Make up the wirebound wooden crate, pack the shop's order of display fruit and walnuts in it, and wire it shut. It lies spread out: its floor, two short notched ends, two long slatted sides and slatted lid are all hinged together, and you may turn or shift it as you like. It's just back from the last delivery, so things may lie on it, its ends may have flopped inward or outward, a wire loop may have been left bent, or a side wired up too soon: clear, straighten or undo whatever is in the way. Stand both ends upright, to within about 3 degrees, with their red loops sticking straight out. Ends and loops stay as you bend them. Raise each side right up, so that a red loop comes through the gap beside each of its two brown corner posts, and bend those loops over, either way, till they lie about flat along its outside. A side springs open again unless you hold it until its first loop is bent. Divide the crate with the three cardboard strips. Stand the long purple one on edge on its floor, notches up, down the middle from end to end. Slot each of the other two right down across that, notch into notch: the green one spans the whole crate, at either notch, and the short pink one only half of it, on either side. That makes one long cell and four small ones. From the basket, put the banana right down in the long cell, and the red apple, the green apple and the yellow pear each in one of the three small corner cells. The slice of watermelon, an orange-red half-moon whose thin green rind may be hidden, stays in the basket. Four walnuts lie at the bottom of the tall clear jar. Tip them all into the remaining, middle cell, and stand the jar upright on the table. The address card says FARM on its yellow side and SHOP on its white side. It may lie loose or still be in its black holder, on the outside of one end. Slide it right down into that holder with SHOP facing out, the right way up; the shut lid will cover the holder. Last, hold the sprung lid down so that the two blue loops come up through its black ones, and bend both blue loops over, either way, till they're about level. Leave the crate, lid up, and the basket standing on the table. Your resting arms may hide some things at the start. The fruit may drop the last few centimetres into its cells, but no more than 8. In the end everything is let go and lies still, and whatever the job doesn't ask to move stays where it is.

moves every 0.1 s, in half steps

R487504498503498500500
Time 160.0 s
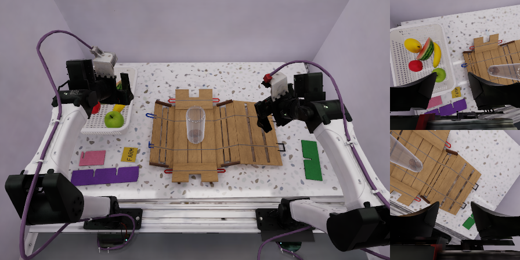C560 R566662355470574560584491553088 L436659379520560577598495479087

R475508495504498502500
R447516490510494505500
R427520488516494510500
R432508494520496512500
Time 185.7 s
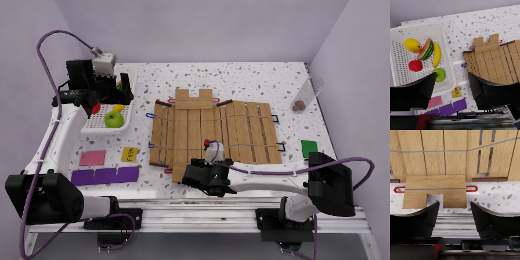C560 R517703315500582557600501500086 L436659379520560577598495479087

R501518507
R501516507
R501516504
R501514502
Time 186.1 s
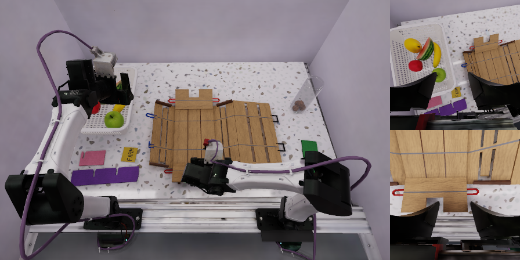C560 R517705316500582557600501500086 L436659379520560577598495479087

R503512500
R503510497496498498460
R503508497496498498460
R503508495495500497469
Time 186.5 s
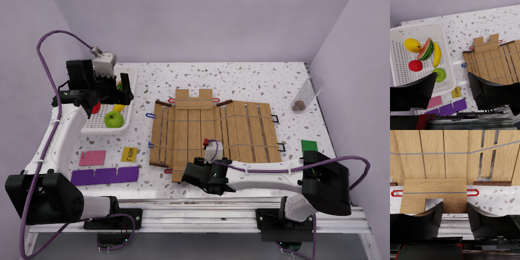C560 R517705317500582557600500500062 L436659379520560577598495479087

R502506496496500498484
R502506496496500498483
R502506496496500498483
R502506496
R502506496
R502506496
R502506496
R502506496
R502506496
R502506496
R502506496
R502506496
R502506496
R502506496
R502506496
R502506496
R502506496
R502504496493500498490
R502502496492500499490
R502498499486500499490
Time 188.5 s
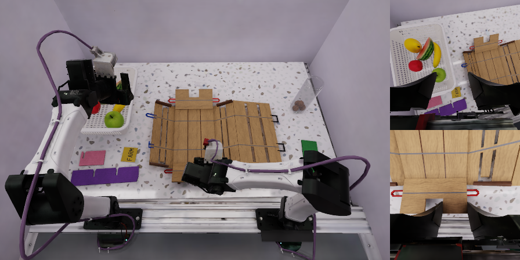C560 R517705317500582557600500500062 L436659379520560577598495479087

R501492502482500500490
R507488505479496500490
R511484507479494500490
R519484510484490500490
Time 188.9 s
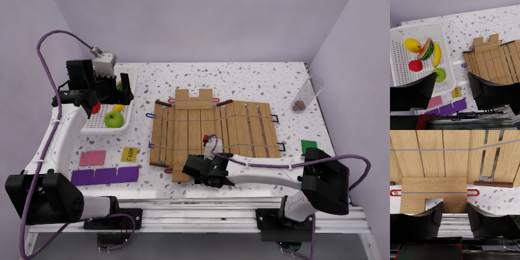C560 R517705317499588548600500501062 L436659379520560577598495479087

R527482511490486501490
R537484513497478500490
R544484515500474500490
R550484518503468500490
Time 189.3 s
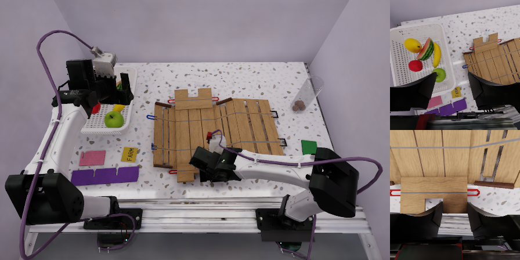C560 R522705318497590543600500508062 L436659379520560577598495479087

R549484521504464502490
R549484524506460500490
R548482525507456502490
R541482531507452502490
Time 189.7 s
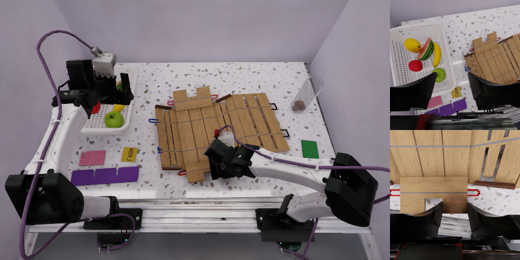C560 R532705322492591541598500520062 L436659379520560577598495479087

R539482530507450502490
R533480533508446504490
R528480534508444504490
R525480536510440505490
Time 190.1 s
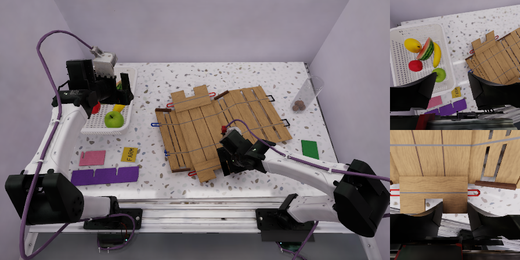C560 R539706326488592538595500530062 L436659379520560577598495479087

R521480537510438505490
R515478540511436507490
R509478542512434508490
R506478545512432508490
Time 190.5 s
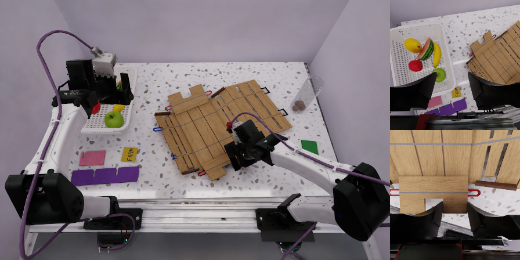C560 R548706332483592534589500545063 L436659379520560577598495479087

R500478547513430510490
R496478551513428510490
R491478555513428510490
R486478558512426511490
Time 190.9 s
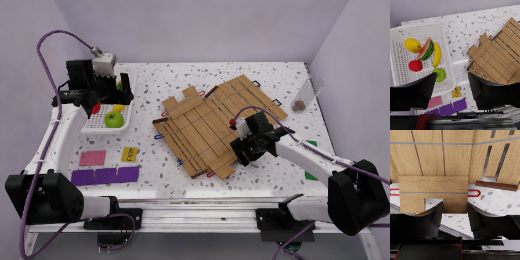C560 R554706337477593529580501560063 L436659379520560577598495479087

R486476561513428512490
R483476564513430512490
R480476564514430514490
R476476565514432517490
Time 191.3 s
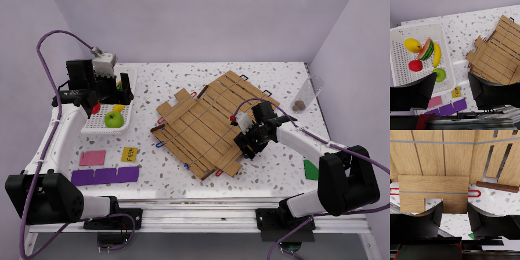C560 R558706344473594522567502574063 L436659379520560577598495479087

R472476566514432517490
R467474567515432518490
R464476567514432520490
R462474566514434520490
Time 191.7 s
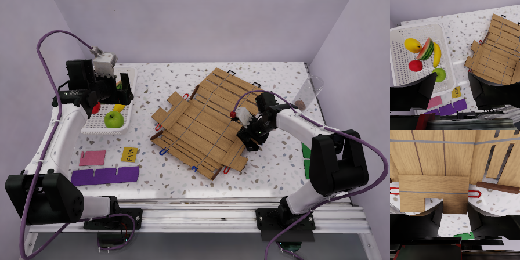C560 R561706352469594516552503585063 L436659379520560577598495479087

R459474566512434521490
R456474563512434521490
R455474561512434521490
R450476555511436522490
